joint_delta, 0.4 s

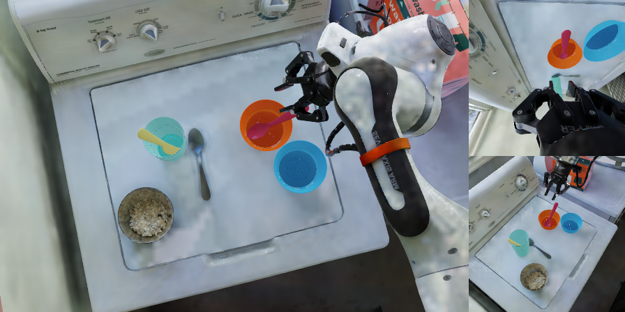R joints -30 33 26 -74 24 103 -105, 715 8 175, 6 60 -79, -100 0 -8, 41. Camera 485 161 1155, 14 -3 -99, -22 -98 0

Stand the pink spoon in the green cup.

R525579466611402418468499
